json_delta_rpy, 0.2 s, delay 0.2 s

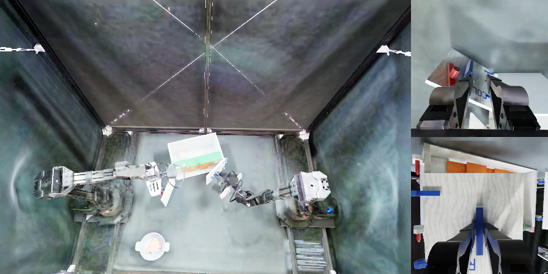R 130 -65 119, 66 70 -26, -73 68 -2, 8. L 68 214 149, 5 -17 -98, 96 28 0, 17. Camera -238 6 1242, 46 0 -89, 2 -100 2

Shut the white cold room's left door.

{"right": {"grip": 0.00}, "left": {"position": {"x": -1.5, "y": -27.1, "z": -0.5}, "grip": 0.26}}
